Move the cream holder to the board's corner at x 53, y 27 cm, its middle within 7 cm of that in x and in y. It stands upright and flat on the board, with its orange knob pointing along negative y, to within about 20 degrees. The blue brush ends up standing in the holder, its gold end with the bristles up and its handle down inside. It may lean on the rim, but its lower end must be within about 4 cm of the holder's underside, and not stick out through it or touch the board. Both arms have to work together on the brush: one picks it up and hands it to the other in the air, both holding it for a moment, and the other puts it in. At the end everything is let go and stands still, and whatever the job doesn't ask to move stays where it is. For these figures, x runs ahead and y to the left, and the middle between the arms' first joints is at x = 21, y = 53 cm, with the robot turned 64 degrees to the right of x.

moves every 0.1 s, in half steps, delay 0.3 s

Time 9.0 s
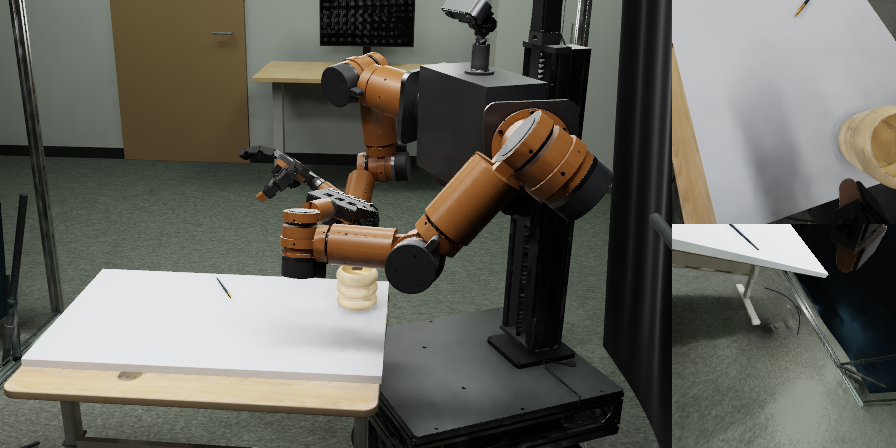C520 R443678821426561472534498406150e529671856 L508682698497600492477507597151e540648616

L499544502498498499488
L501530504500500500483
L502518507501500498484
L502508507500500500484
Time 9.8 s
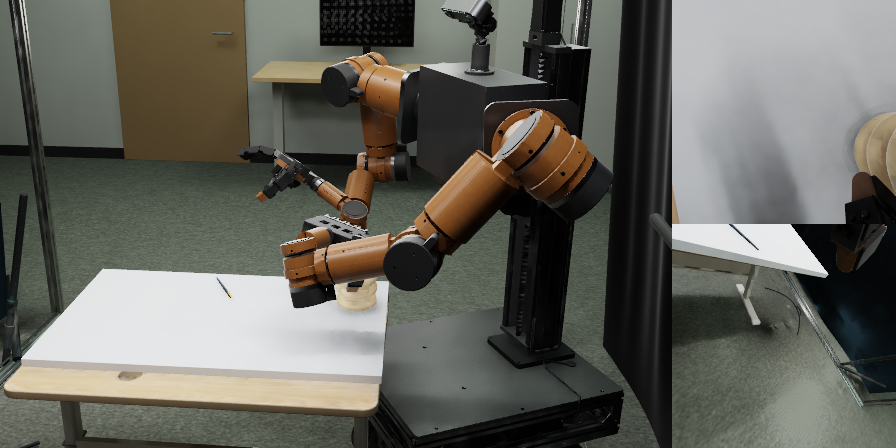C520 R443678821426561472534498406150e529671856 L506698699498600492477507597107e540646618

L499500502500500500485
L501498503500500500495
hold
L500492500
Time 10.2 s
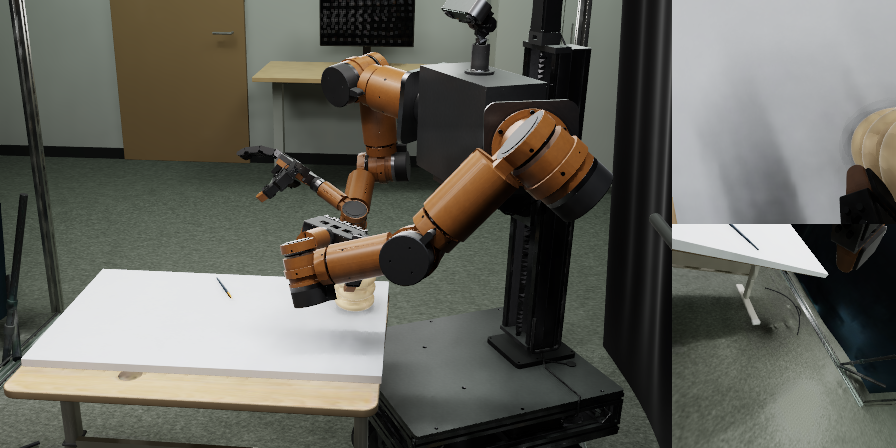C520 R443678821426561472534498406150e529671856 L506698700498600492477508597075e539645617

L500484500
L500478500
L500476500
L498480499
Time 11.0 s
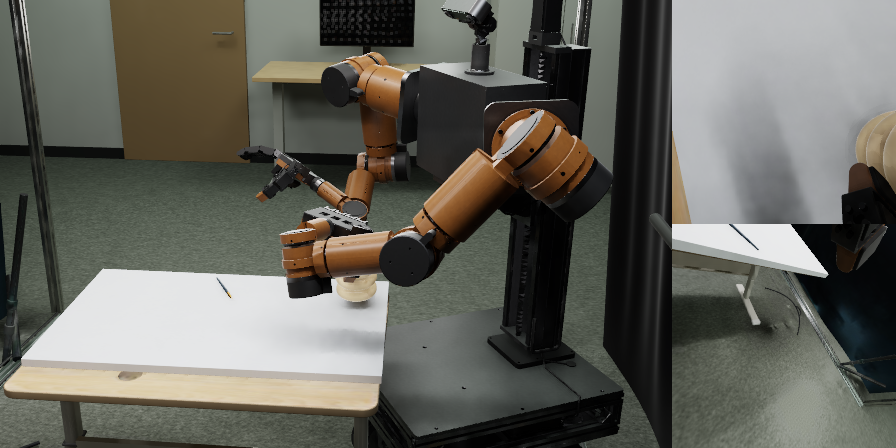C520 R443678821426561472534498406150e529671856 L506692700498600491476508597078e539646617

hold
L495502490500496500500
L492502480500490500500
L483502456500478500500
L476502435500468500500
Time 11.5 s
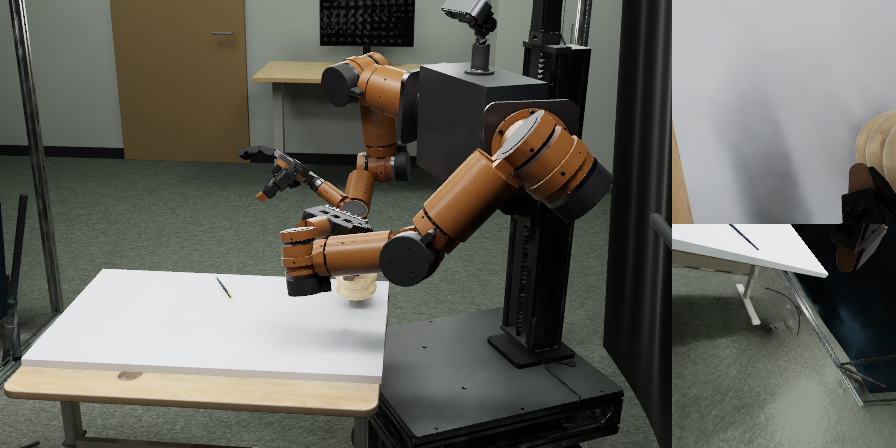C520 R443678821426561472534498406150e529671856 L506692699498600492476508597078e540647615

L470506416499460502500
L467506406499456502500
L466506403499454502500
L466506403500454500500
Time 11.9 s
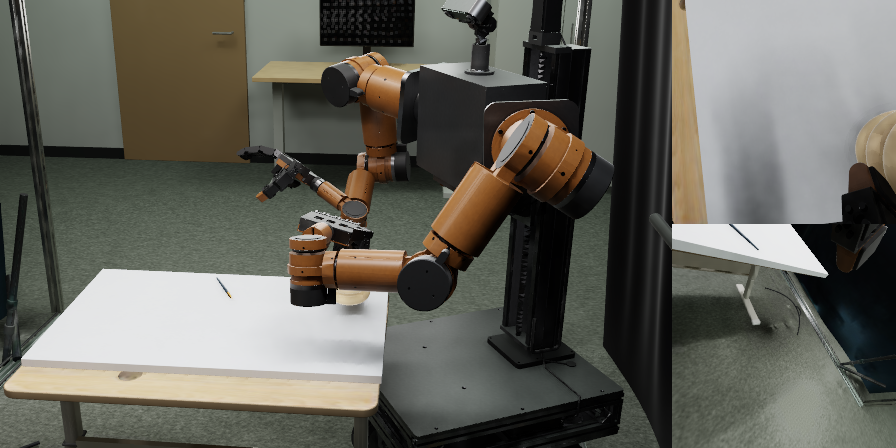C520 R443678821426561472534498406150e529671856 L502691689500600491458508590078e547656605

L466506403500454500500
L466506403499452502500
L466506403500452500500
L468506404500450500500
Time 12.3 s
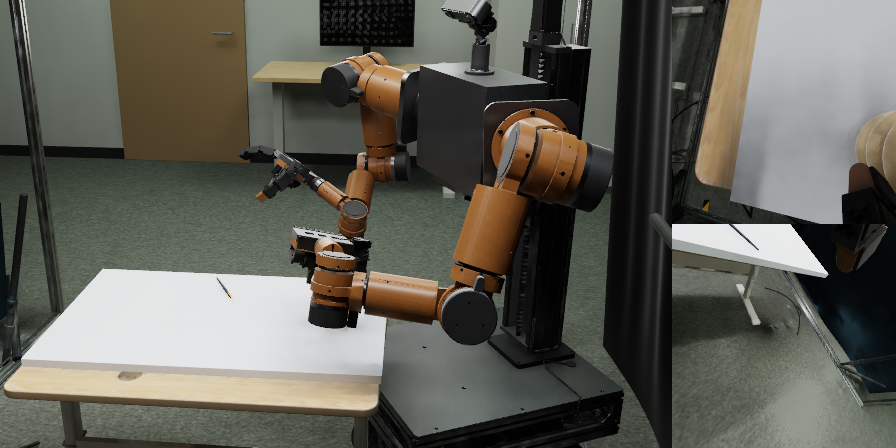C520 R443678821426561472534498406150e529671856 L494692668503600492429508570078e561666589

L466506408500452500500e565522489
L468508410500454500500e557520501
L474512429500462500500
L483518445498472499500
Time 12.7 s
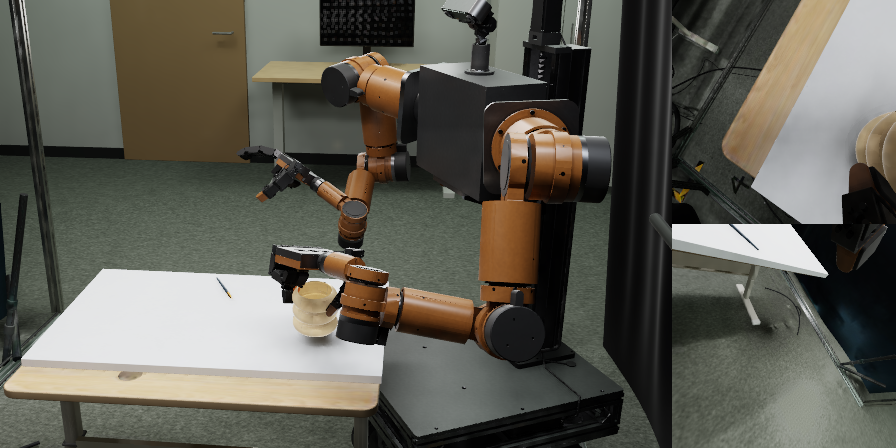C520 R443678821426561472534498406150e529671856 L485693645506600494407507535078e576672581

L490520469500484500500
L496522488500494500500
L499514496
L500508500
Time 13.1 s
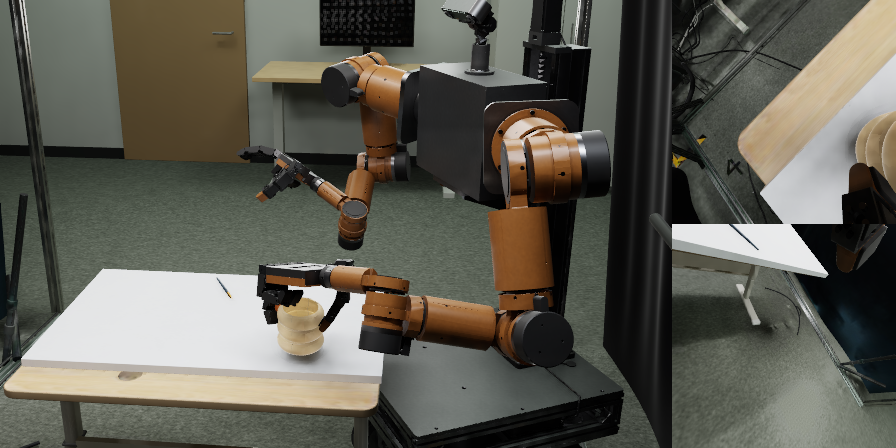C520 R443678821426561472534498406150e529671856 L481695634507600495401507515078e584674582

hold
hold
hold
hold
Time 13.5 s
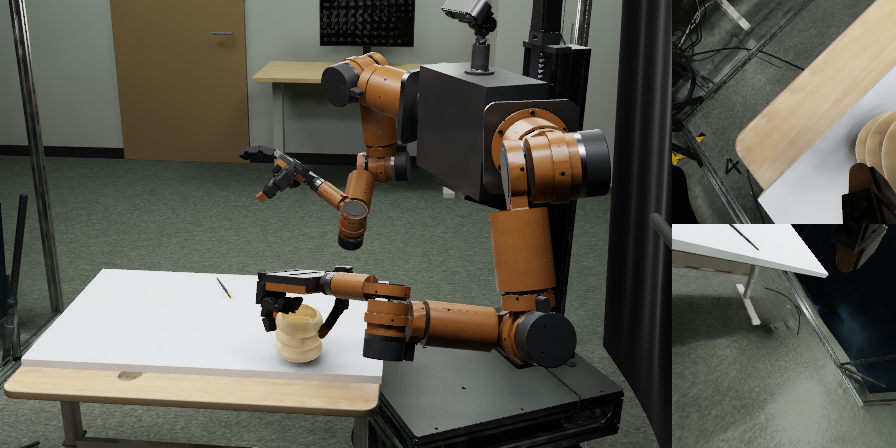C520 R443678821426561472534498406150e529671856 L480698633507600495401507513078e585675583

R498502487504494499493 L503500499500500500508
R495502471509486499493 L503500499500500500508
R492506442518472496481 L505498498500500500523
R488508418525460494482 L508498496500500500520
R485510395532450492474e472490537 L508500496500500500532
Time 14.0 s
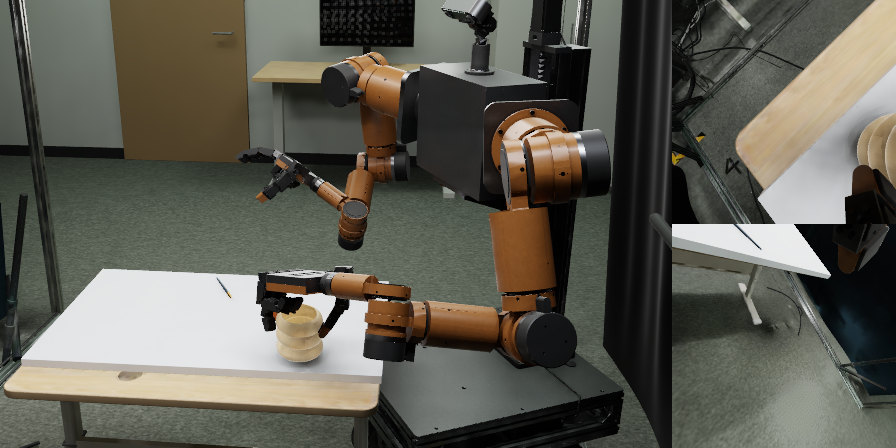C520 R443678819427562471537500407144e528671857 L480698633507600495401507513084e586675583

R484510382537444492475e460486541 L508500496500500500525
R484510380537444492475 L506486496500504500521
R482510380537442492475 L503474497500508500512
R481510379536442493475 L497450497499514502505
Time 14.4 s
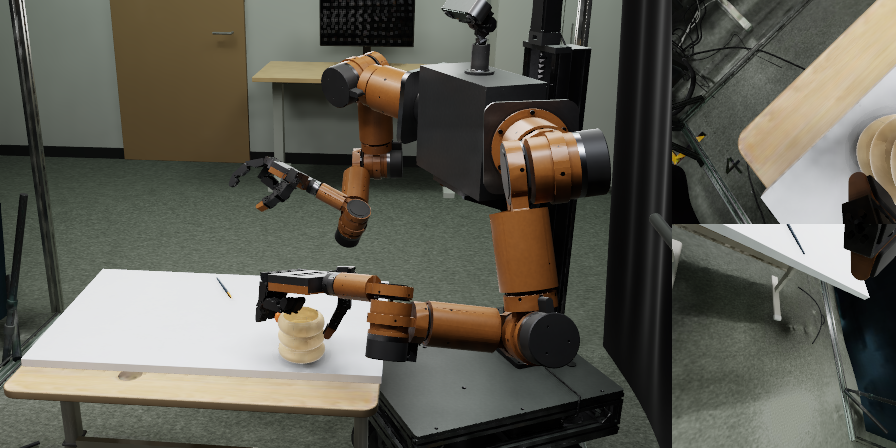C520 R440680799442573463566515426099e522669863 L482698633507600495401507513126e586675582

R482510380536444493476 L494432498499520502500
R482518382534448493482 L493422508497524508500
R480524381530450493482 L491416520496528511500
R479536383527456495500 L489418543496534524487
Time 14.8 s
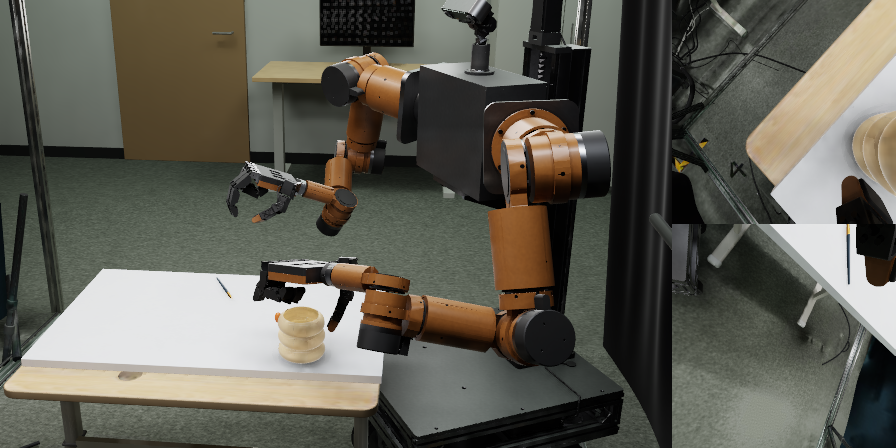C520 R437684772464587466591525467049e507665870 L482690632507600495403508522143e581673577

R480548387525462496500 L488422559495536534487
R481554385522466497500 L492426573494540540481
R479556385522466497500 L491428581494542547481
R482548399518470496500 L493436574494538540479
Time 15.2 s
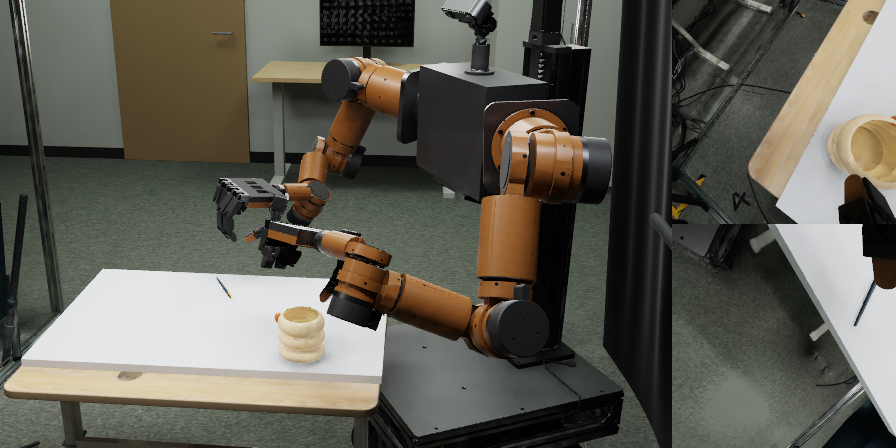C520 R433693744481596478597522511031e487662864 L480671641487599492412493547130e566666575

R481540413516474497500 L493442563496534537480
R487528438513482500500 L495460545498524525500
R490514463508490503500 L498476529497514514500
R496508482 L498488512500506506500
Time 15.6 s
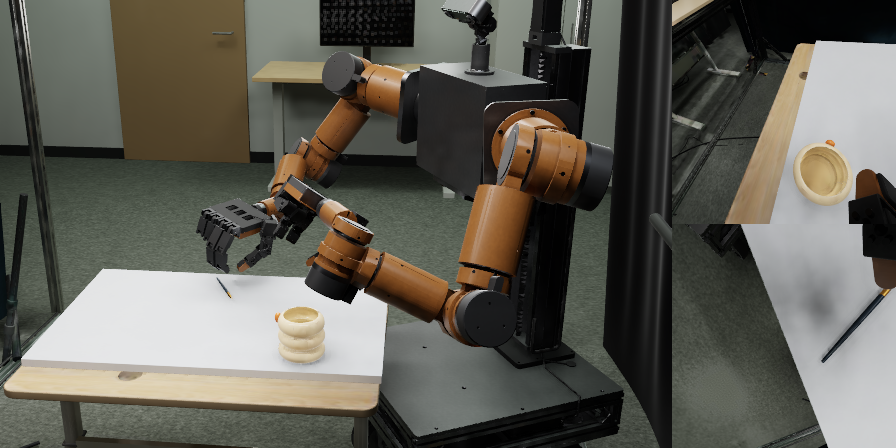C520 R430704724488598487593515534031e474660851 L478659655458590495432472568091e557663579

R498502495 L499496502
hold
hold
hold
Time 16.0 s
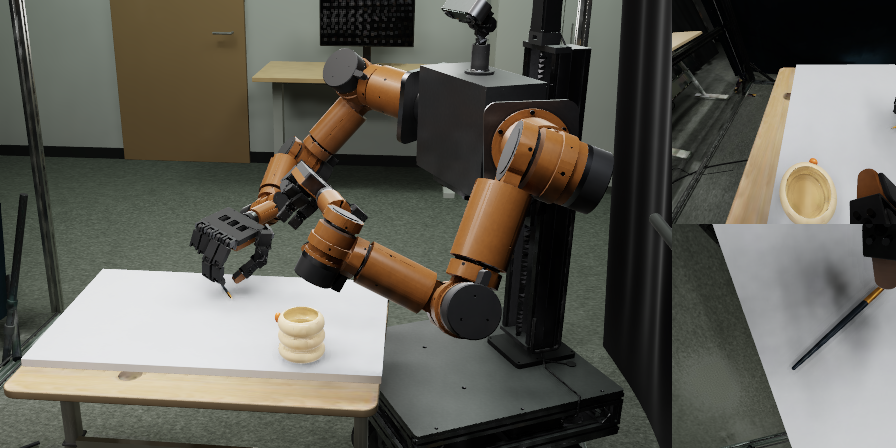C520 R428707717489599491590514541031e469657843 L478654660449586498442467574091e553660581

L501508492497498497505
L502516482496498492505
L504532463496494482516
L506548447495492473515
L505560432493490470525
L505566424491488465520
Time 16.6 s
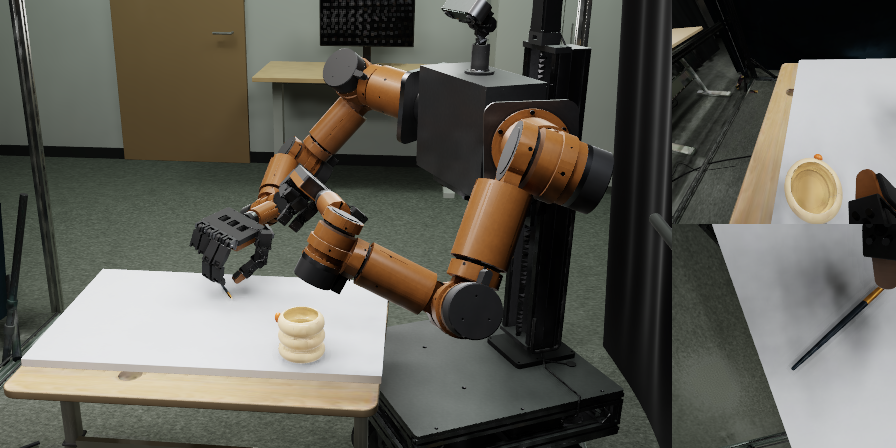C520 R428707717489599491590514541031e469657843 L478657657454589496439471574101e553660580

L507560431492490468527
L504552440493490472519
L504536459495494479507
L502522475498496489500
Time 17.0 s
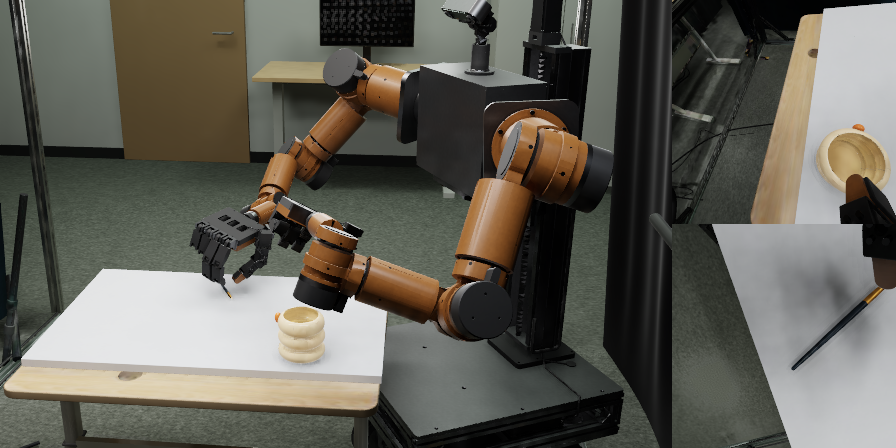C520 R428707717489599491590514541031e469657843 L480671641480597488428494569144e554658573

L500510487
L499502496
hold
hold
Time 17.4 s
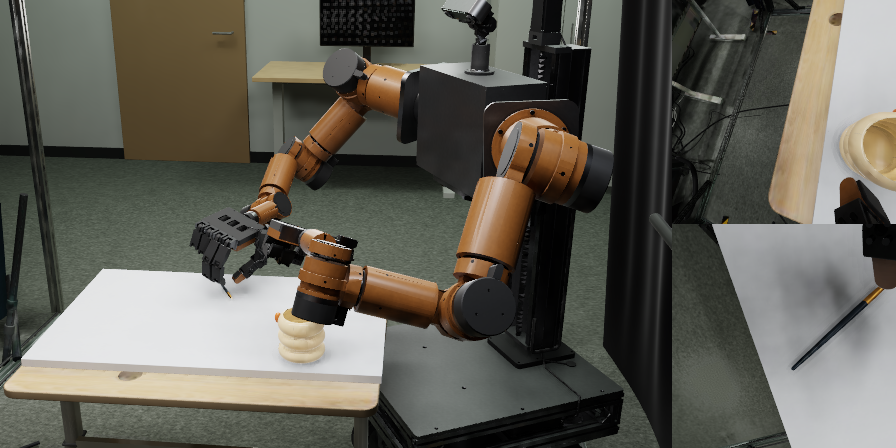C520 R428707717489599491590514541031e469657843 L480676635490598485426503567151e554657570

L497510497
L494518494
L493536491
L491550489501502498500
L494560492
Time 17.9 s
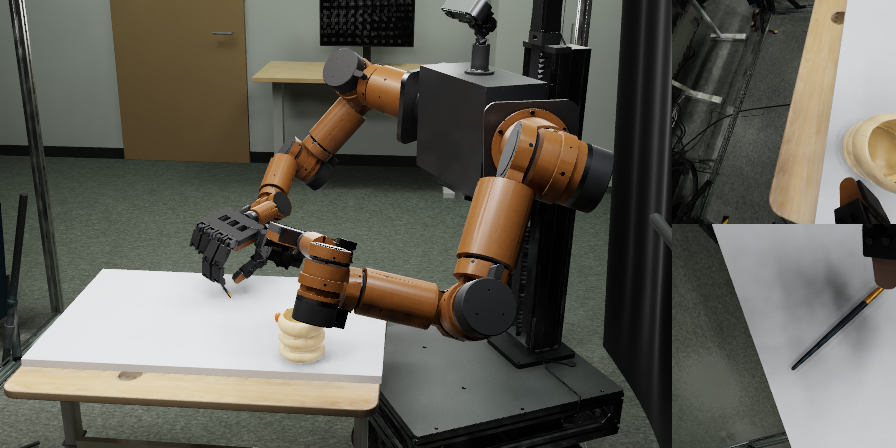C520 R428707717489599491590514541031e469657843 L480678634490598485425503567151e554657570

L495562496
L498554499501500498487
L501544504501500498487
L500528506500500500483
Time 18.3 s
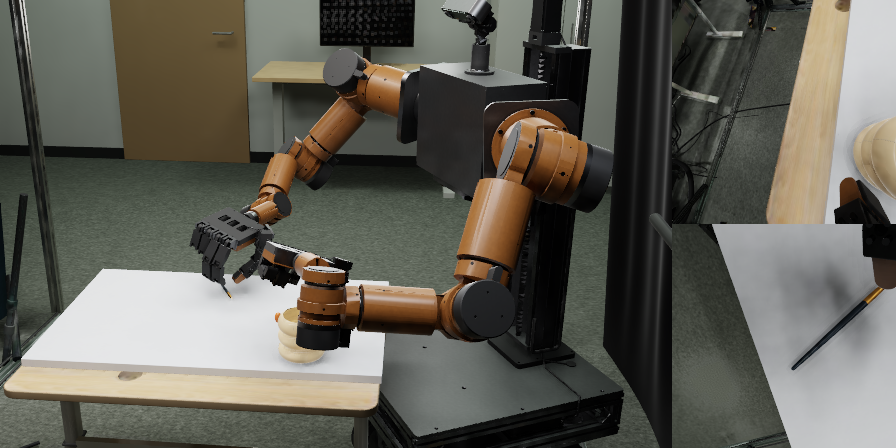C520 R428707717489599491590514541031e469657843 L478689632490598485426503567151e555658571

L498514506500500500484
L496506505500500500484
L496502505500500500484
L498502506500500500486
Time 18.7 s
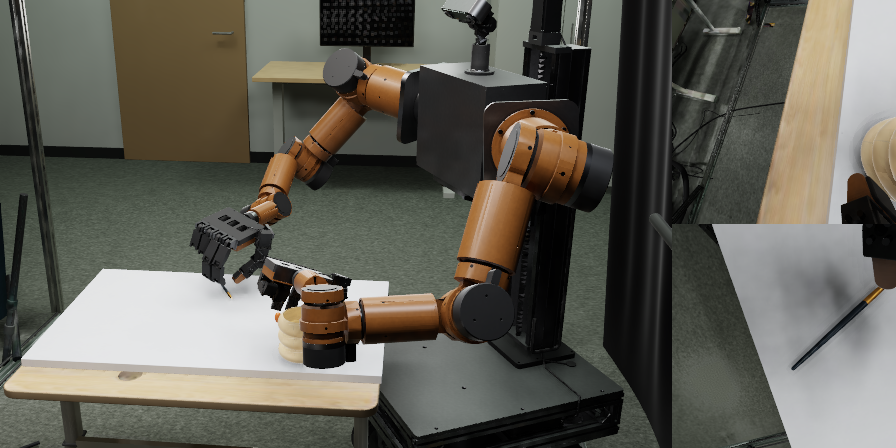C520 R428707717489599491590514541031e469657843 L477697633491598485426503567121e556660574

L499500504500500500487
L499500504500500500482
L497500503500500500486
L497500501500500500495
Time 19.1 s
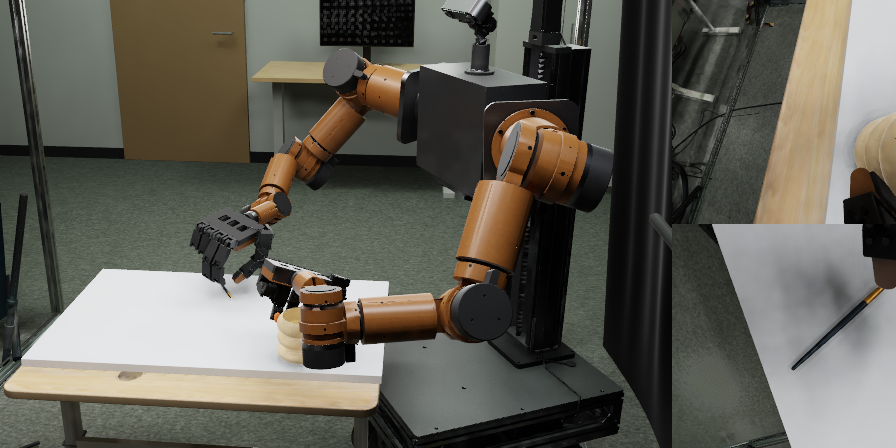C520 R428707717489599491590514541031e469657843 L477697634491598485426503567093e556660575

hold
L500492500
L500484500
L500478500
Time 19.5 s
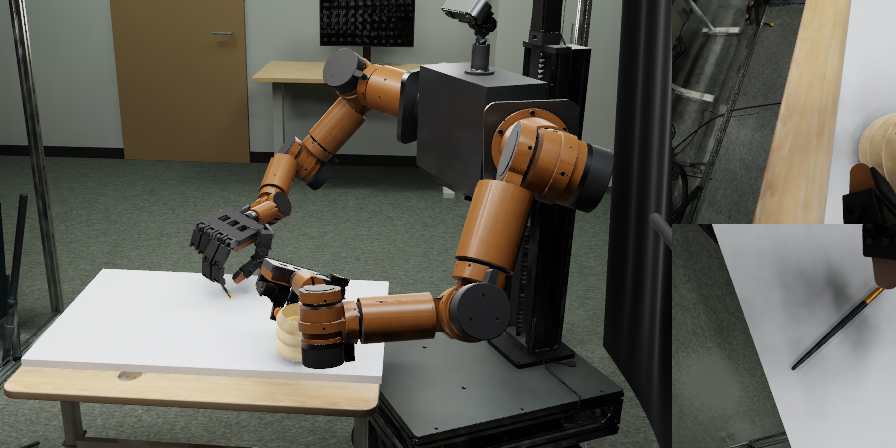C520 R428707717489599491590514541031e469657843 L477697634491598485426503567078e555660575

L500474500
L498478499
L498486499
L500494500
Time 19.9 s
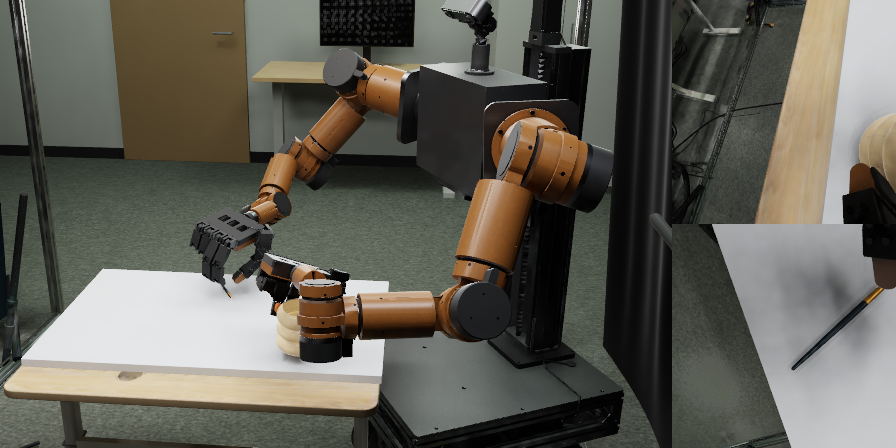C520 R428707717489599491590514541031e469657843 L477694634491598485426504567078e555659574

hold
hold
hold
L511500506500494500500
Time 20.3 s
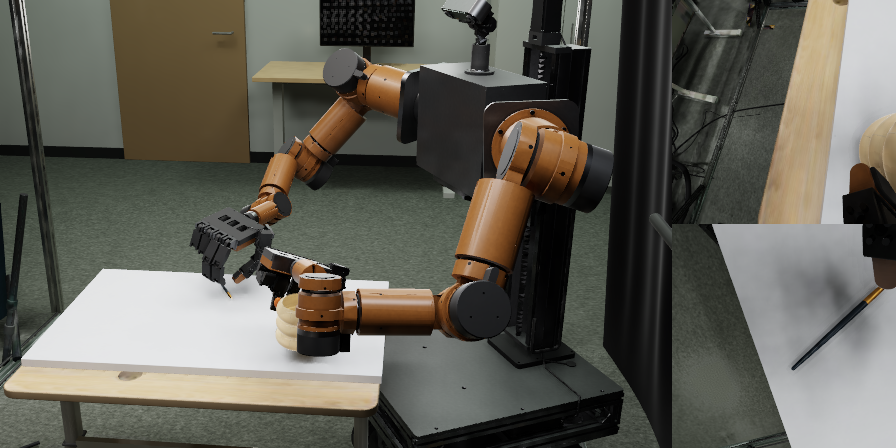C520 R428707717489599491590514541031e469657843 L477691634491598485426503567078e555659574

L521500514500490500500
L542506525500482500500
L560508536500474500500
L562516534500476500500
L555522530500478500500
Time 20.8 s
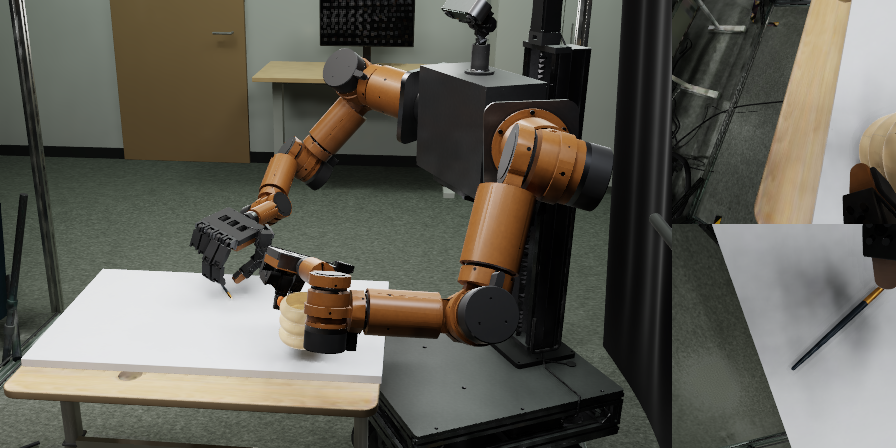C520 R428707717489599491590514541031e469657843 L480691636492598484422503562077e561662573

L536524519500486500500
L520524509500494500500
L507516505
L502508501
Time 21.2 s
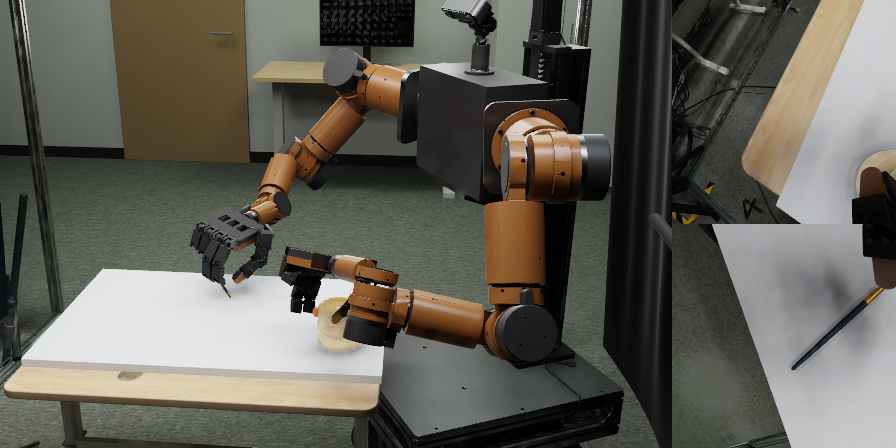C520 R428707717489599491590514541031e469657843 L491694643495598483412503548076e578671575

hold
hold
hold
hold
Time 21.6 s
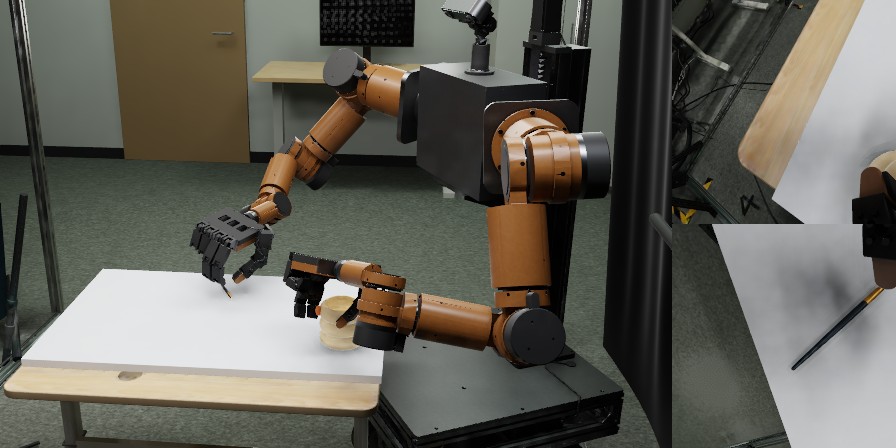C520 R428707717489599491590514541031e469657843 L493697644495598483412503546076e582672576

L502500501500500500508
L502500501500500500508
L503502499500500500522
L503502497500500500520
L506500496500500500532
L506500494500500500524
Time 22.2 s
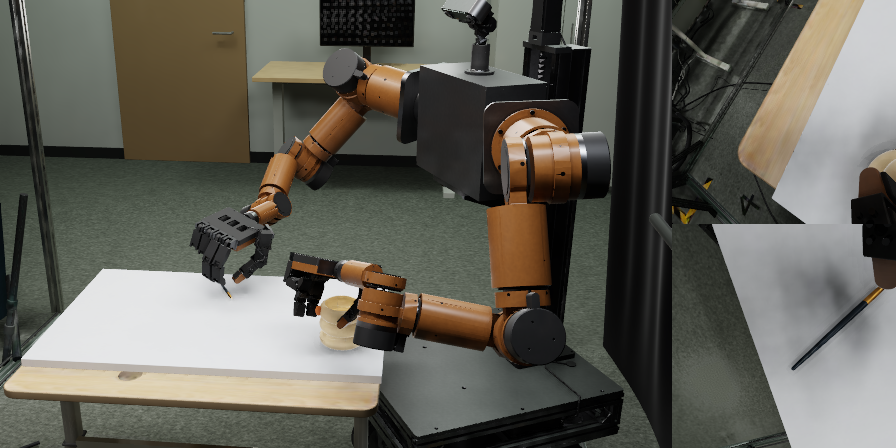C520 R428707717489599491590514541031e469657843 L493697644495598483412503547090e582672576

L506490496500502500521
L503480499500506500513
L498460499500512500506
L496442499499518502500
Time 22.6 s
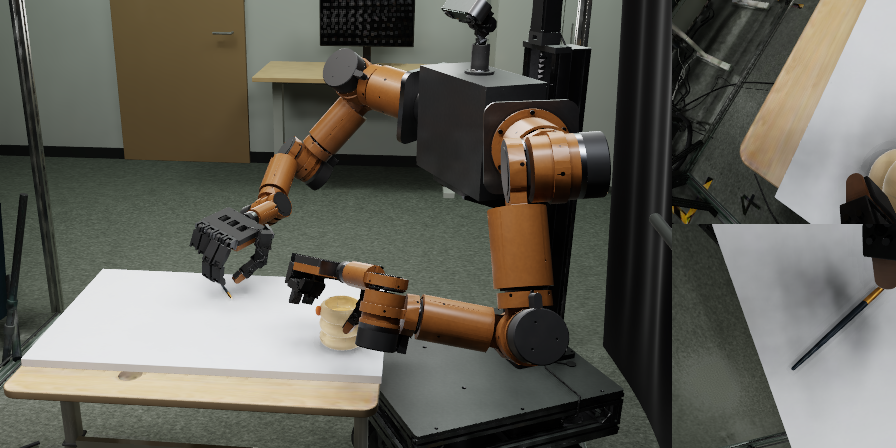C520 R428707717489599491590514541031e469657843 L494697643495599483412504547133e582672575

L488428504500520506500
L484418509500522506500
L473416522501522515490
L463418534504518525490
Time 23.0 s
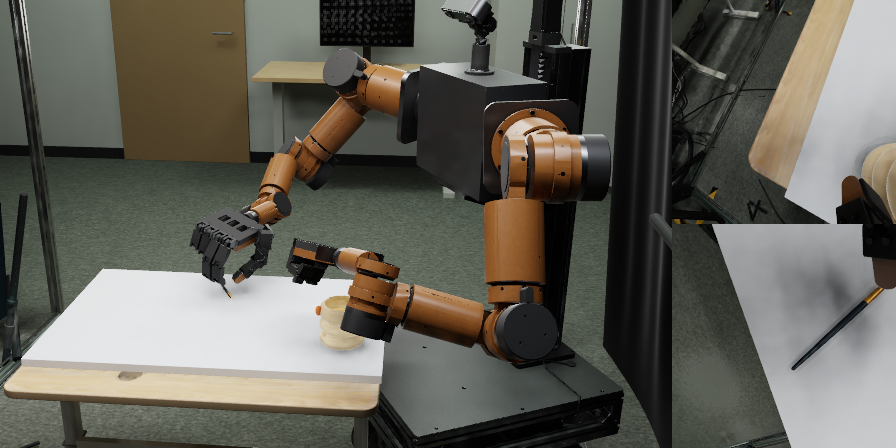C520 R428707717489599491590514541031e469657843 L494687643493598484417503556143e574668572

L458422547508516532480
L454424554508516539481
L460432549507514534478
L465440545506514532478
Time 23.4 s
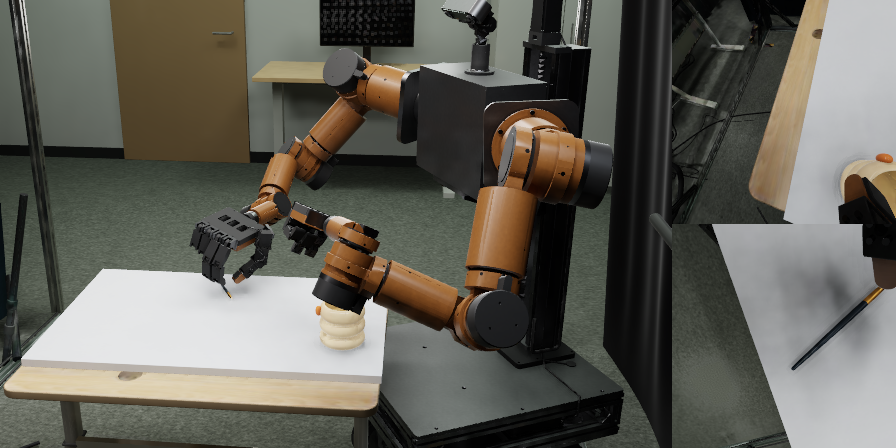C520 R428707717489599491590514541031e469657843 L487670648476596488427490567123e561663573

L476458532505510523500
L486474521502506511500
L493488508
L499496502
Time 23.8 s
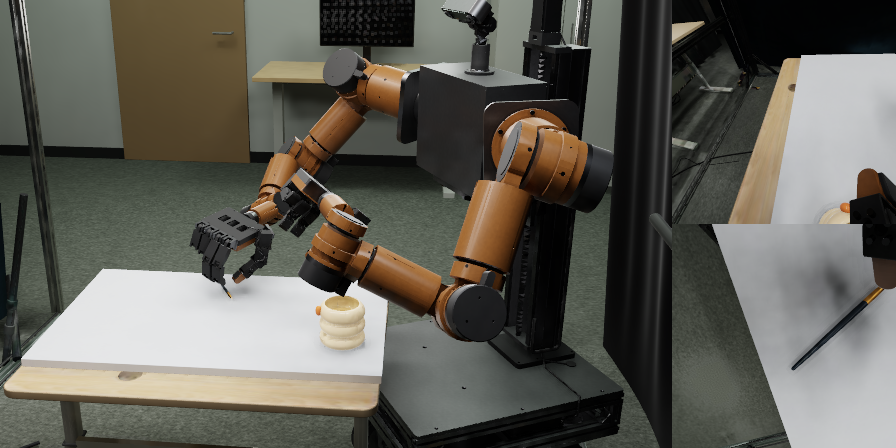C520 R428707717489599491590514541031e469657843 L479657658452588496439470574091e554661580

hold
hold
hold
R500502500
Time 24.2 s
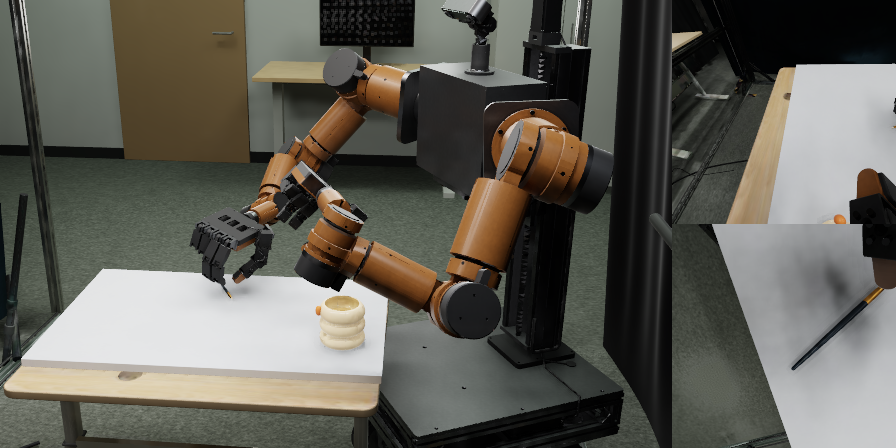C520 R428707717489599491590514541031e469657843 L478654660449586498442467575091e552660581

R499504502
R499504502
R498504499
R500504500
R500504500500502500500
R500506500
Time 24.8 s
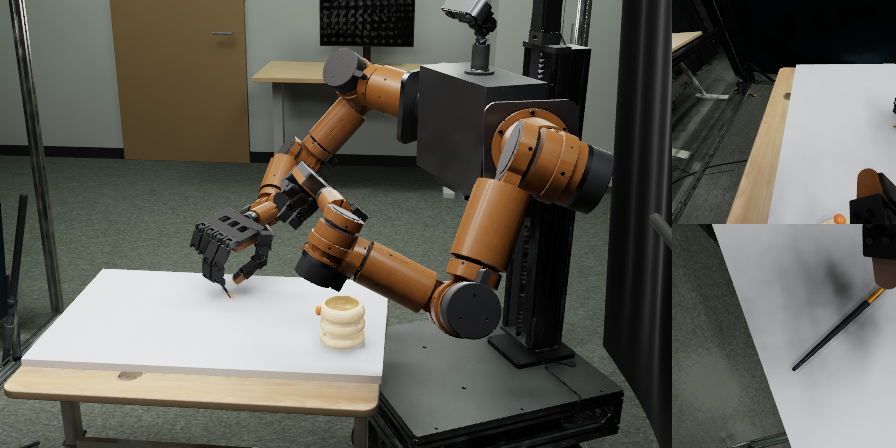C520 R428708717489599491590514541031e469657843 L478654660449586498442467575091e553660581

R500506500
R499504502
R499504502
R500504500
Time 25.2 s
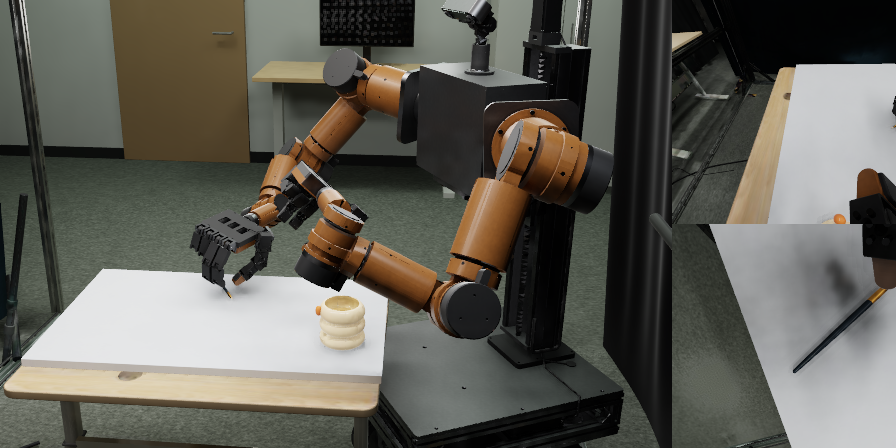C520 R428709717489599491591514540031e469658843 L478654660449586498442467575091e553660581

R500506500
R500506500500502500500
R500504500
R500504500
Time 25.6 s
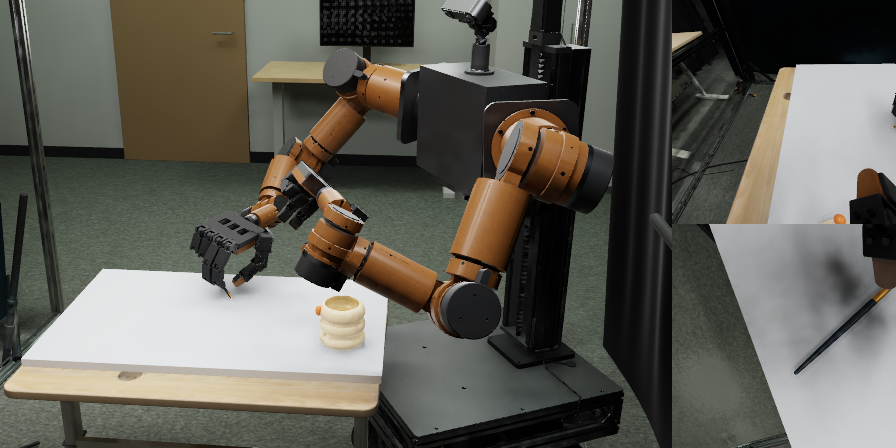C520 R428710717489599491591514540031e469658842 L478654660449586498442467575091e553660581

R499506502
R499504502
R500502500
R500504500
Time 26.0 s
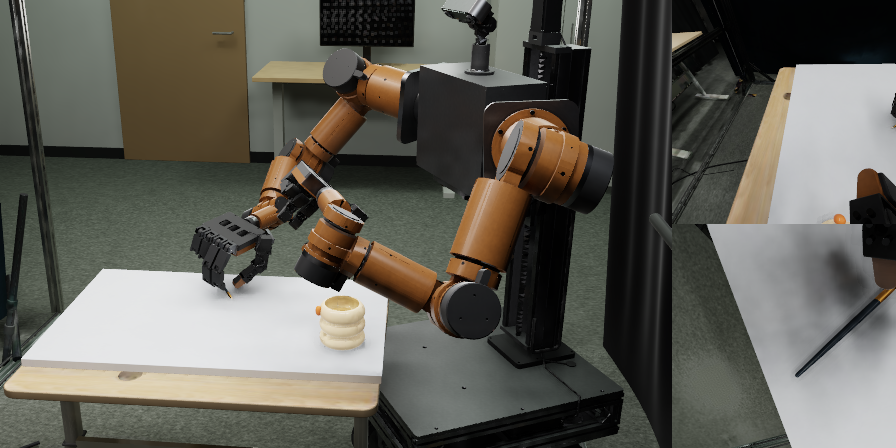C520 R428710717489599491591514539031e470658842 L478654660449586498442467575091e553660581

R500506500
R498506499
R498504499
R500504500
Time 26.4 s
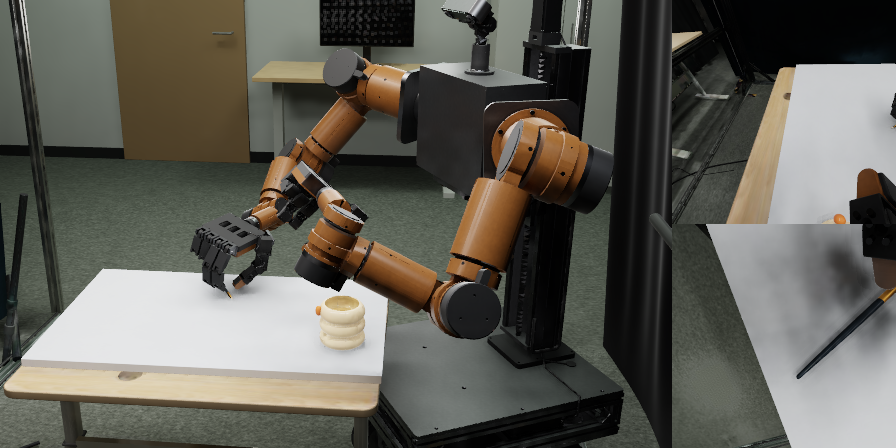C520 R428711717489599491591514539031e470658842 L478654660449586498442467575091e553660581

R500504500
R500504500
hold
R500504500
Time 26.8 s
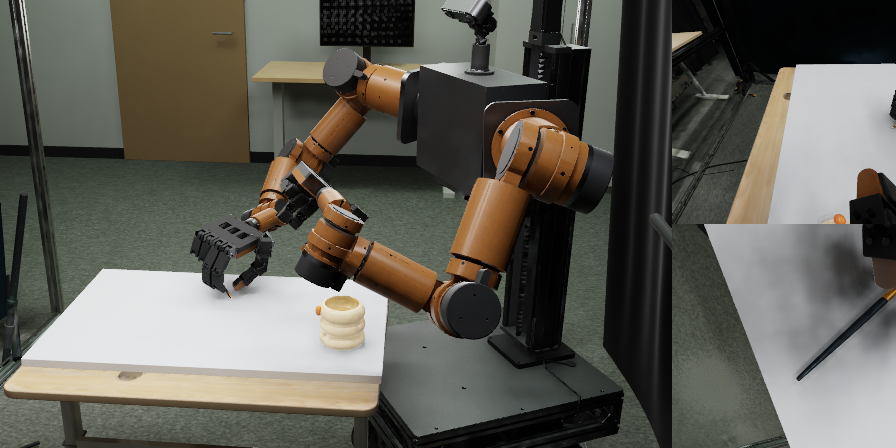C520 R428712717489599491591514539031e470658841 L478654660449586498442467575091e553660581

R500506500
R500506500
R500504500
R500504500
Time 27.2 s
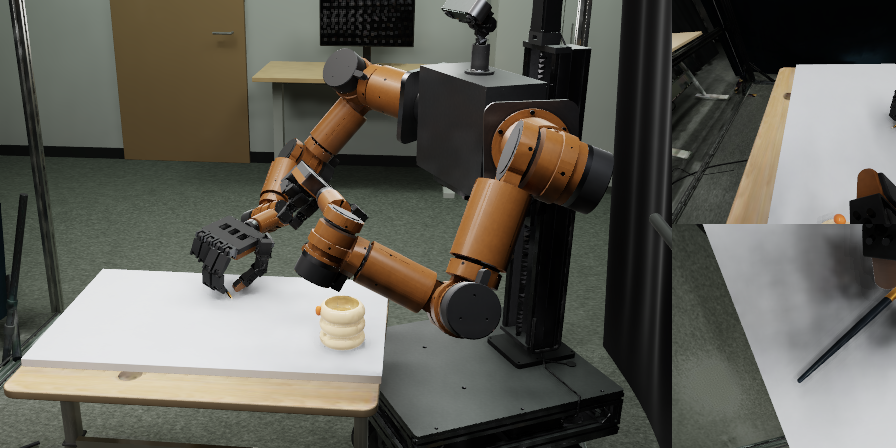C520 R428713717489599491591514539031e470658841 L478654660449586498442467575091e553660581

R500504500
R500504500
R500504500
R500504500
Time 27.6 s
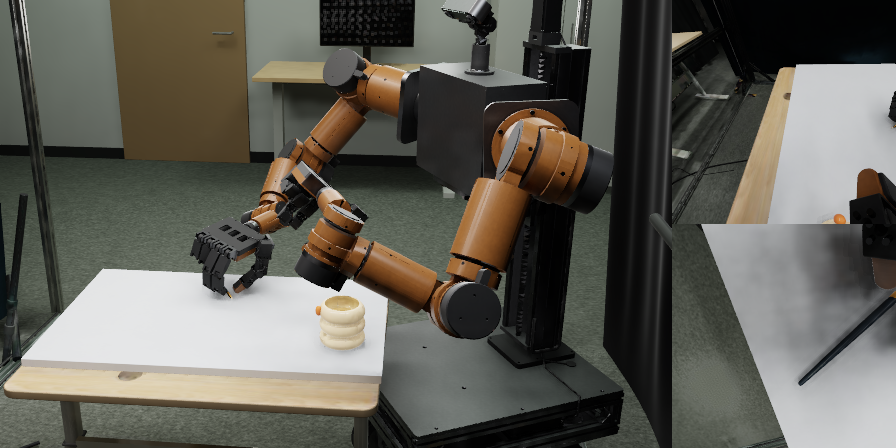C520 R428714718489599491591514539031e470658841 L478654660449586498442467575091e553660581

R500504500
R501504498
R501504498
R500504500
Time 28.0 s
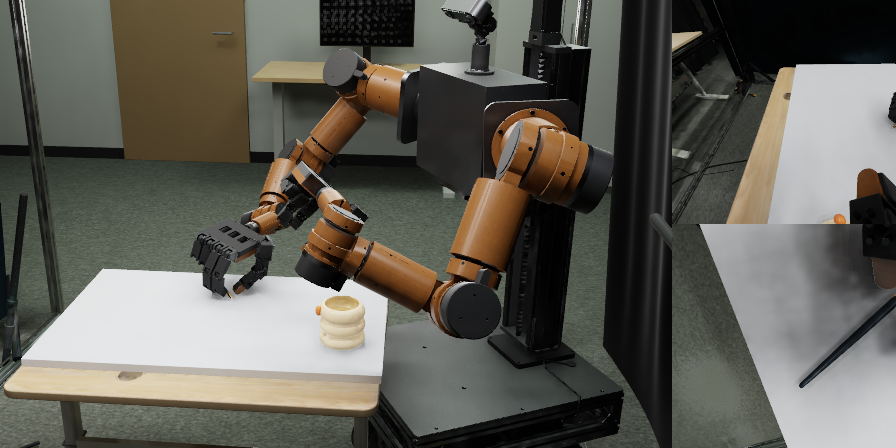C520 R428715718489599491591514539031e470658840 L478654660449586498442467575091e553660581

R500500500
R500500500
hold
hold
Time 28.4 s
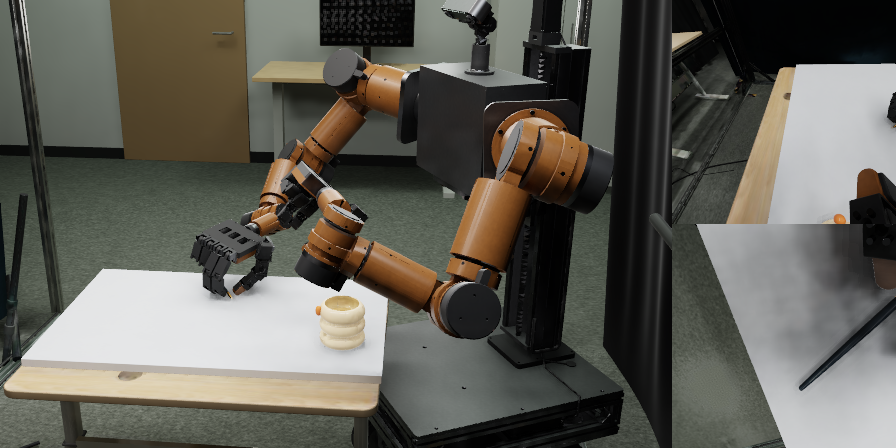C520 R428716717489599491591514539030e470658840 L478654660449586498442467575091e553660581

hold
R497502501
R496502501500500500490
R496502501500502500490
R497504501500502500489
R497504501500500500490
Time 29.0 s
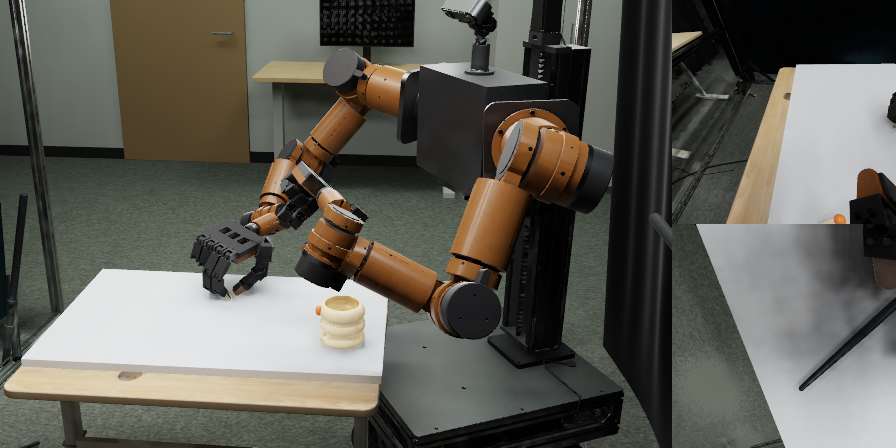C520 R428716717489599491591514539026e470658840 L478654660449586498442467575091e553660581

R500502500
R500500500
hold
hold
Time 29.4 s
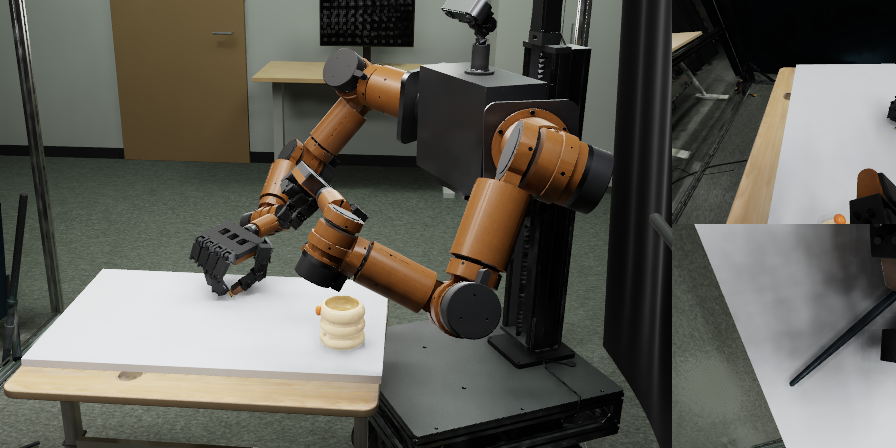C520 R427716718488599491591514538008e470658840 L478654660449586498442467575091e553660581

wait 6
R498500506500502500500
R499502510500504500500
R496502518500508500500
R495504526500512500500
R497504520501510498500
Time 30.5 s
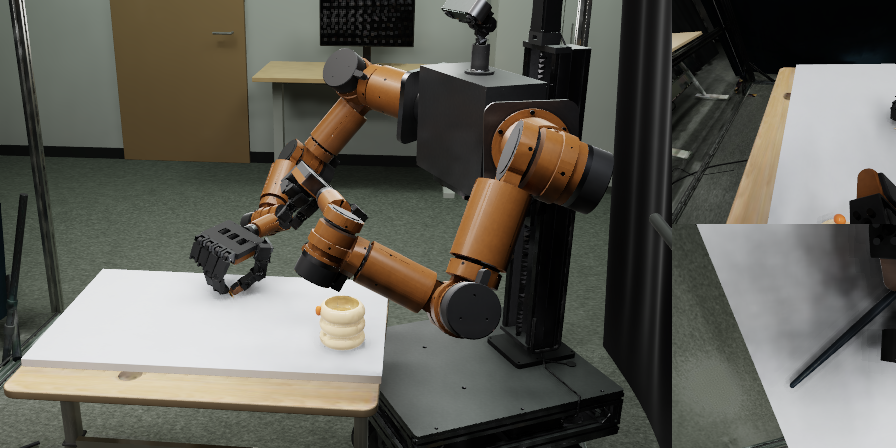C520 R427716718488599491592514538008e471659840 L478654660449586498442467575091e553660581

R497504520501510498500
R496500524498510499500
R498502525498510499500
R497502516500508500500
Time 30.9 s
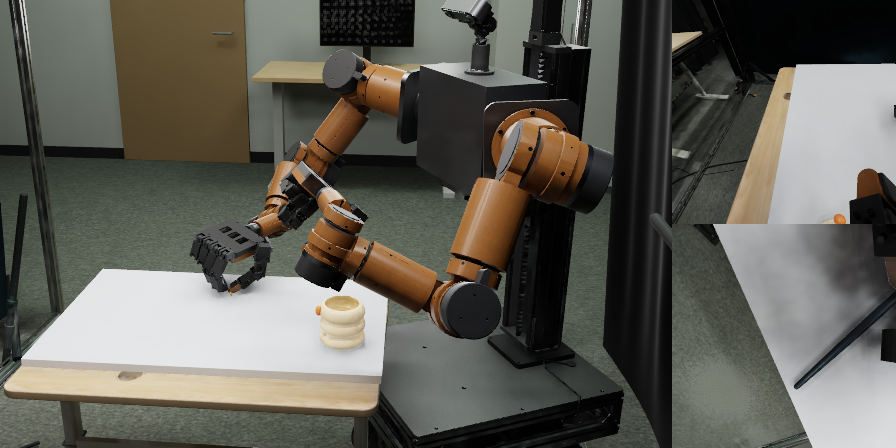C520 R426717723487599493594514531008e474661843 L478654660449586498442467575091e553660581

R498502512501506498500
R497500516501508498500
R498500518500508500500
R499502515500506500500
